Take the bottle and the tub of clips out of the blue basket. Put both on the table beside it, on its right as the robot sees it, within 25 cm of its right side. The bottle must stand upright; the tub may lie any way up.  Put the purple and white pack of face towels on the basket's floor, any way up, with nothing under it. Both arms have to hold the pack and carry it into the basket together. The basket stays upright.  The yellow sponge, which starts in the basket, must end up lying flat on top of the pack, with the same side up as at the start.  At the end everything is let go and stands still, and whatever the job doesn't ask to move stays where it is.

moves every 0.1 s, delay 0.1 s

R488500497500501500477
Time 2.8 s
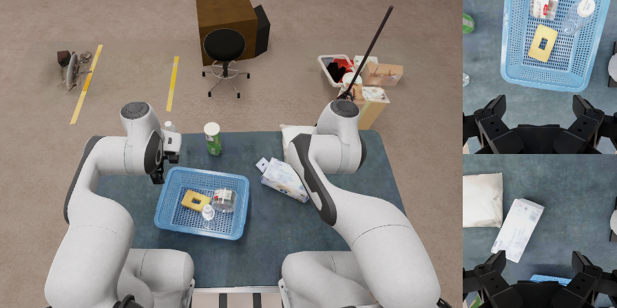C561 R564721362498600500497500400085e563637243 L438722363499600500499500400085e437637244

R476500494500501500477
R453500487500502500480
R441500483500503500489
R432500481500503499500
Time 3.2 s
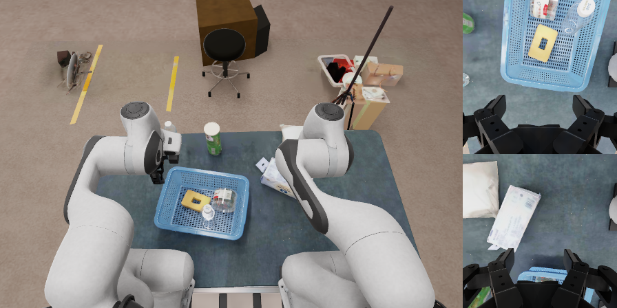C561 R547721358498600500494500400062e563638241 L438722363499600500499500400085e437637244

R432500481500504499500
R431500482500504500500
R431499482499503500500
R430500483499503500500
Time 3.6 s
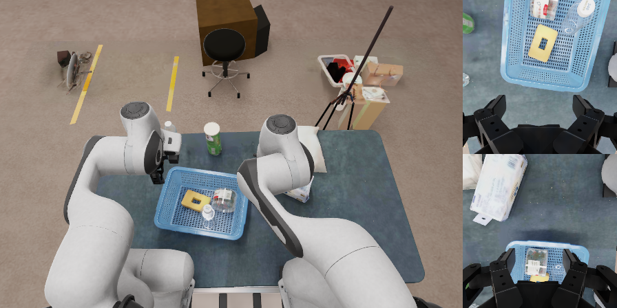C561 R518721350499600501490500401062e563639240 L438722363499600500499500400085e437637244

R430500483499504500500
R431502483500504500500
R431504483500504499500
R441521486500503499500
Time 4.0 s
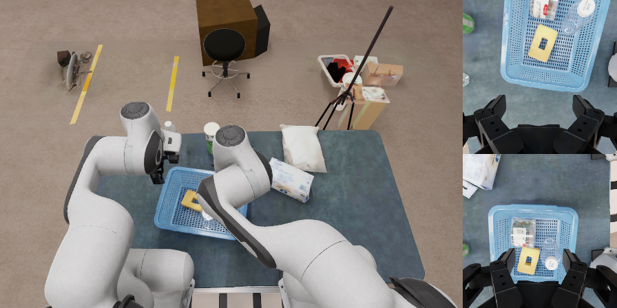C561 R489722342500600500484500401062e559635248 L438722363499600500499500400085e437637244

R450536490499502500500
R473544496
R486541500
R497527501
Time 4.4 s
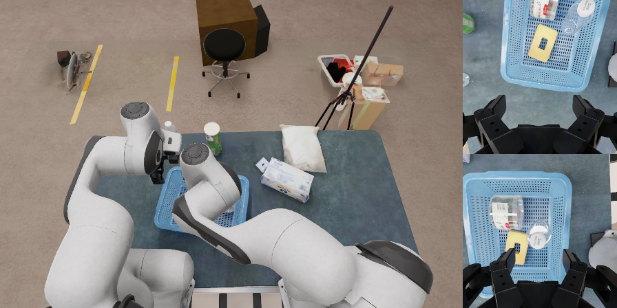C561 R475736338500600499483499401062e554632258 L438722363499600500499500400085e437637244

R498519500
R499507501
R500502502
hold
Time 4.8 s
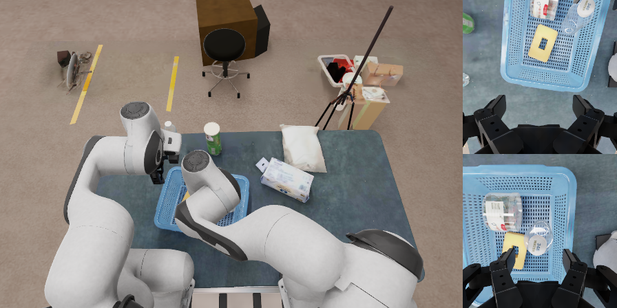C561 R475742338500600499483499402062e552631261 L438722363499600500499500400085e437637244

hold
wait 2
R500509500
R500517501
R500524501
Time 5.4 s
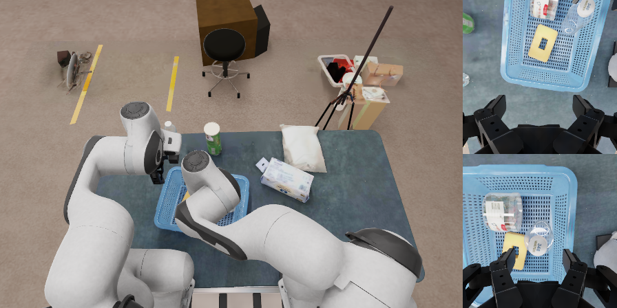C561 R475745338500600499483499402062e552631263 L438722363499600500499500400085e437637244

R500523502
R500516501
R500511501
R500504500501500500460
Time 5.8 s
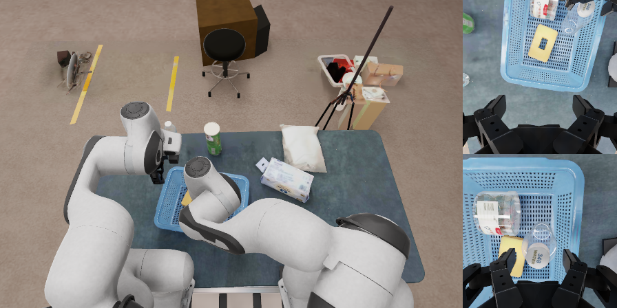C561 R475752339500600499483499402062e550630268 L438722363499600500499500400085e437637244

R499501500501500500460
R500500500500501500460
R500500500500501500460
R500500500500500500460
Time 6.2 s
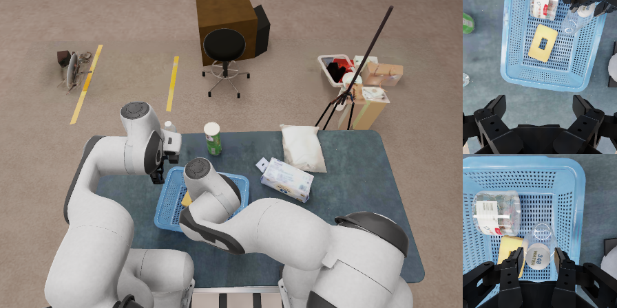C561 R475753339500600500482500402037e550630269 L438722363499600500499500400085e437637244

R500500500500500500468
R501501500500500500471
R501501500500500500471
R501501500500500500471
hold
R500489500
R500478500
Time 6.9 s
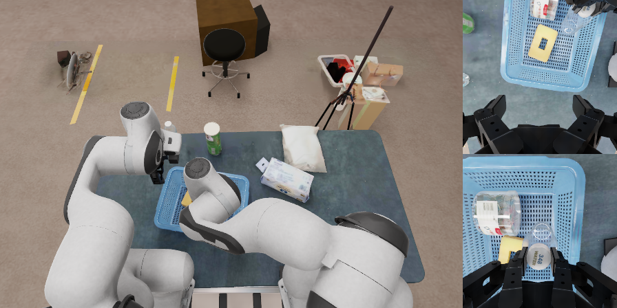C561 R475752339500600500482500402029e550631266 L438722363499600500499500400085e437637244

R500454500
R498439499
R513433500
R526438502
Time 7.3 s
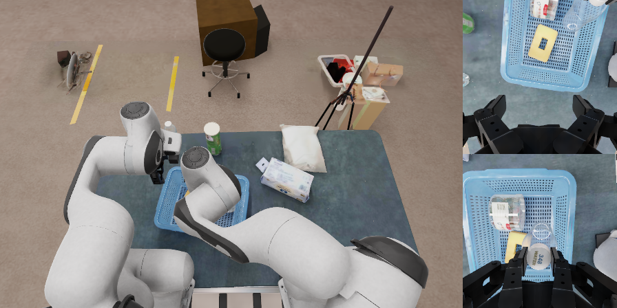C561 R477731339500600500482501402029e555633255 L438722363499600500499500400085e437637244

R549460506
R560477507
R569494508
R568497508
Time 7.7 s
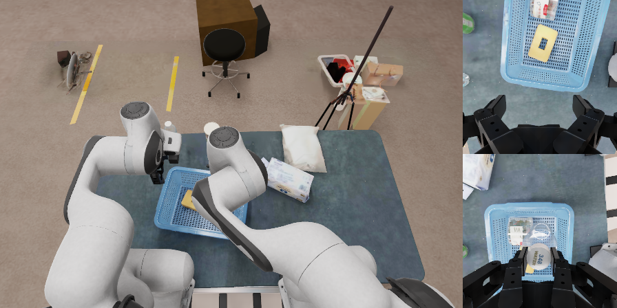C561 R501720343501600499482500402029e561638242 L438722363499600500499500400085e437637244

R567496508
R568496509
R568496510
R567496509
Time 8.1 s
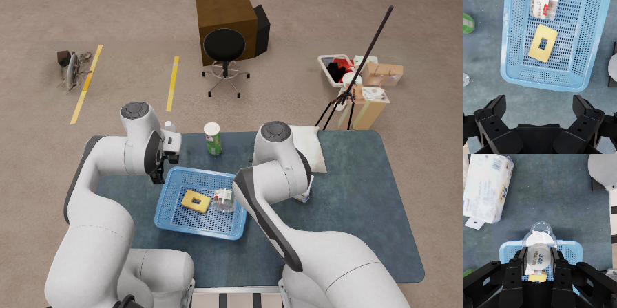C561 R530720346500600500482500402029e565643233 L438722363499600500499500400085e437637244

R567502509
R566507509
R552529508
R537546507
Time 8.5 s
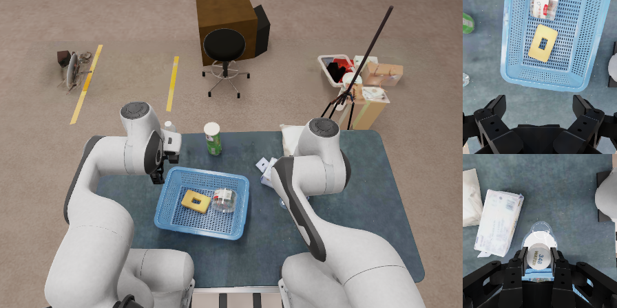C561 R557725350500600499482499402029e563643232 L438722363499600500499500400085e437637244

R516554504
R506549503
R499535503
R499530503
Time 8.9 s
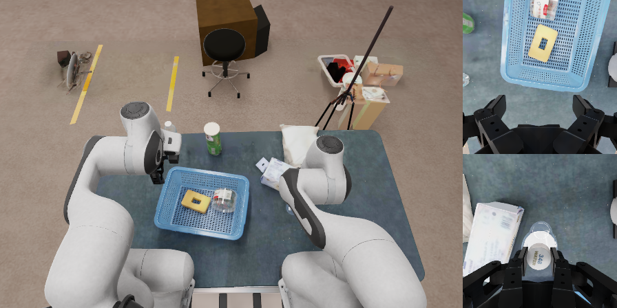C561 R561748350500600499482499402029e562639239 L438722363499600500499500400085e437637244

R499519503
R499512503
R499502503
R499500502
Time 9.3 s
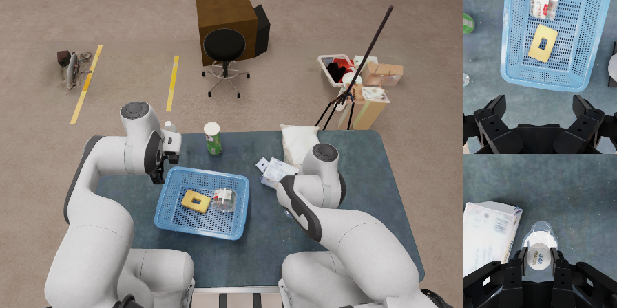C561 R561754350500600499482500402029e562636245 L438722363499600500499500400085e437637244

R499499502
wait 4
R499499501500500500525
R500499500500500500525
R500499500500500500525
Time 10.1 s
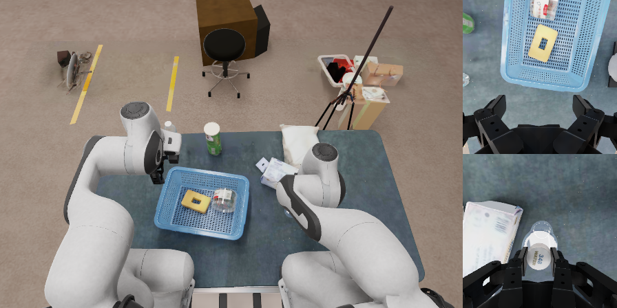C561 R561754351500600500482500402033e562636245 L438722363499600500499500400085e437637244

R500500499500500500518
R500500499500500500509
hold
hold
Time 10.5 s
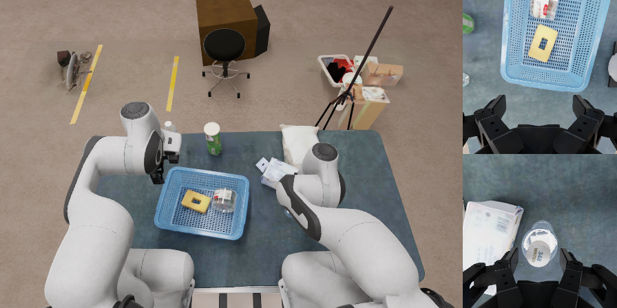C561 R561754351500600500482500402054e562636244 L438722363499600500499500400085e437637244

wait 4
R500489500
R500478500
R486461501500500500531
R473455502499500500531
